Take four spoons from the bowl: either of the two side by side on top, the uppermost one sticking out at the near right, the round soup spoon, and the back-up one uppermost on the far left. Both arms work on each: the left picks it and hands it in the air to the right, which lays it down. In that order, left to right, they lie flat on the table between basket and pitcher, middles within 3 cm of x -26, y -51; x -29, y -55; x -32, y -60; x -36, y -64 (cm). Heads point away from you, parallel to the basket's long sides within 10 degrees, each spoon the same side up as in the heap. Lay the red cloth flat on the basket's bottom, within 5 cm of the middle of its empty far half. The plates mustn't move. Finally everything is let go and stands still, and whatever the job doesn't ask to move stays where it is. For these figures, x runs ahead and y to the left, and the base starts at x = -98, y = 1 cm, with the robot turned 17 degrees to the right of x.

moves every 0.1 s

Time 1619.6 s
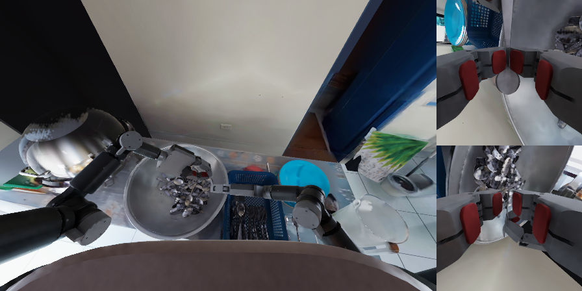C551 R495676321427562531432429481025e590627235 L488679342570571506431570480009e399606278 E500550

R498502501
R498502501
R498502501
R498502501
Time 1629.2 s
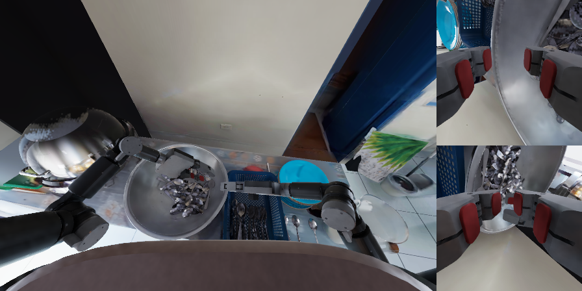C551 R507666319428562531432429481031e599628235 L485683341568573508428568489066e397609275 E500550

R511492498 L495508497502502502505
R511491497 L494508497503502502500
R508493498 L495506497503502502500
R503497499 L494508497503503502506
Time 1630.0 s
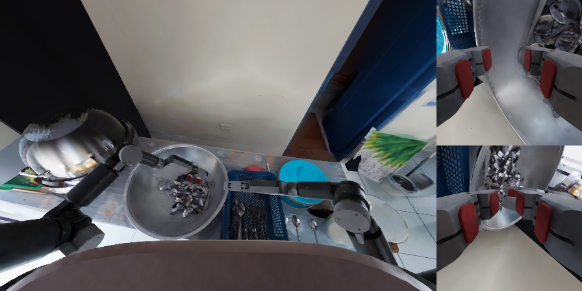C551 R511663319428562531432429481034e601628236 L480689338563577510423564499066e395612271 E500550

L496507497502502502500
L496506498503502502500
R500500501500500500505 L496506498502502501500
L496506498502502501506
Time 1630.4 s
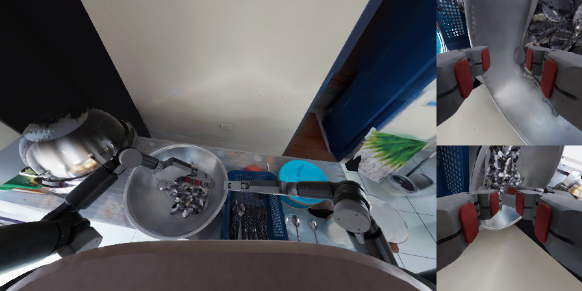C551 R511663319427562531432429481031e601628236 L478691338562578511422562504068e394613270 E500550

L496505498
L497503498501501501500
L498503499501501501505e493499501
L498503499501501501500e492499501
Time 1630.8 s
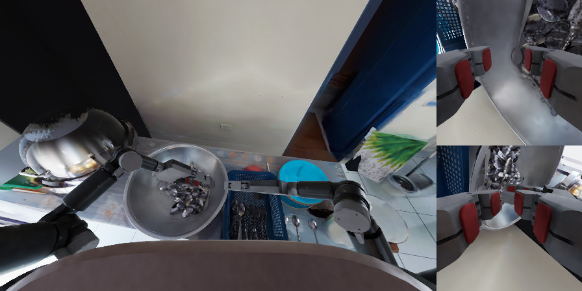C551 R511663319427562531432429481030e601628236 L477693337561579511421561506065e393613269 E500550

L497504498501501501500
L498503499501501501500
L498503499
L498502499501501501500
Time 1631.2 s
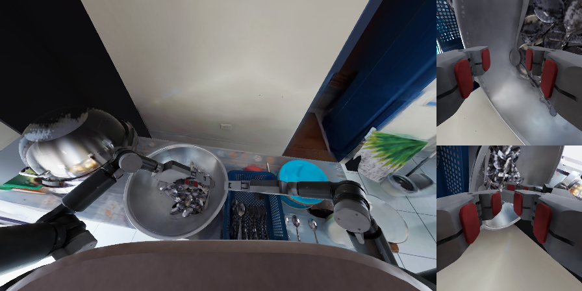C551 R511662319427561531432429481031e601628236 L476694337560579511420560508068e392613269 E500550

R500500500500500500505 L498502499
L499502499
L499502499501500501506
R500500500500500500505 L498502499e493500500
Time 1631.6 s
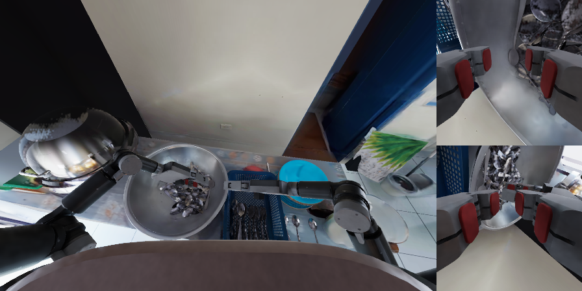C551 R511662319427561531432429481034e601628236 L476695336559580512419559509064e391614268 E500550

Re505500500 L499503499501501500500e492498501
Re506500500 L498503499501501501506
L498502499
L498502499
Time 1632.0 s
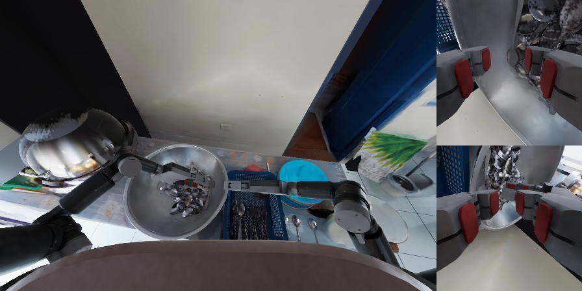C551 R511663319428562531432429481035e602627236 L475695336559580513419558511066e389614268 E500550

L498502499501501500500
L499502499
R500500500500500500507
hold
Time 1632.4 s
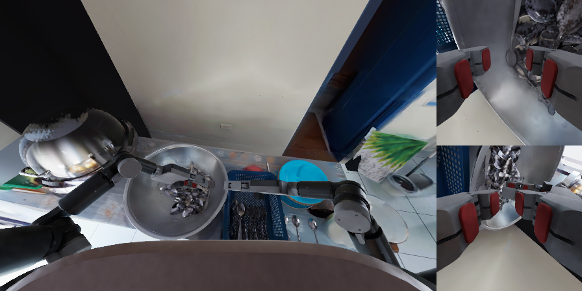C551 R511663319428562531432429481034e603627236 L475696336559580513419558512068e389614268 E500550

hold
R501500500500500500505
hold
hold
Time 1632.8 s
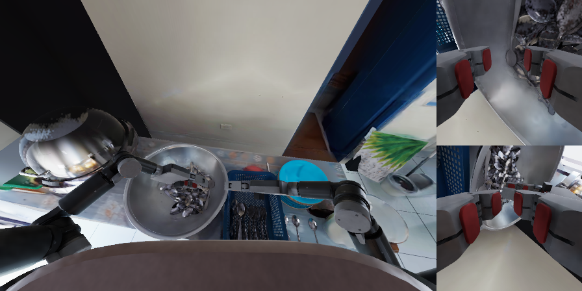C551 R511663319428562531432429481027e603627236 L475696336559580513419558512063e389614268 E500550

L500500500500500501505
hold
hold
L500500500500500500506
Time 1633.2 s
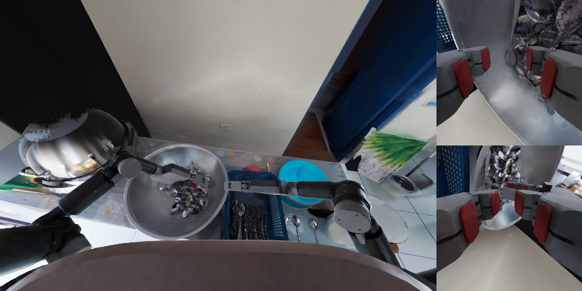C551 R511663319428562531432429481031e603627236 L475696336558580513419557512068e389614268 E500550

hold
hold
hold
R500501500500500500505
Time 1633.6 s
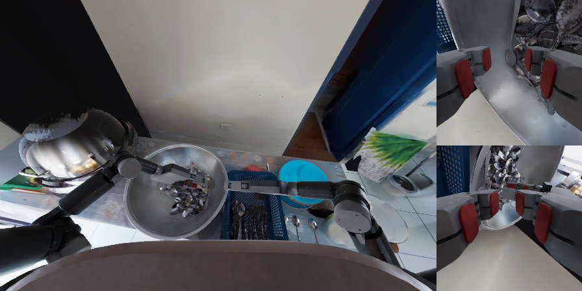C551 R511663318428562531432429481035e603627236 L475696336558580513419557512065e389614268 E500550

hold
hold
R500500500500500500505
hold
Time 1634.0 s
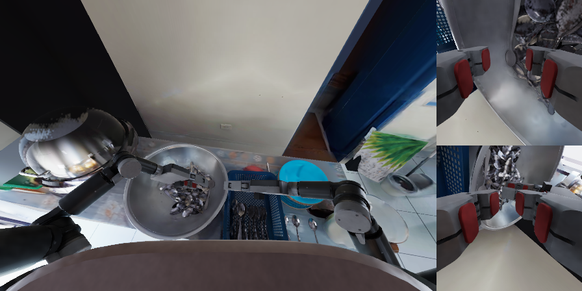C551 R511663319427562531432429481031e603627236 L475696336558580513419557512068e389614268 E500550

hold
hold
hold
hold
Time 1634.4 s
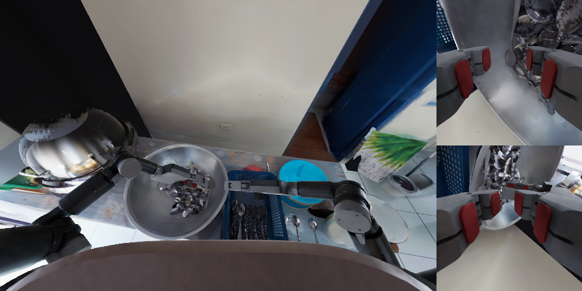C551 R511663319427562531432429481030e603627236 L475696336558580513419557512067e389614268 E500550

hold
R500500500500500500507 L500500500500500500506
hold
hold
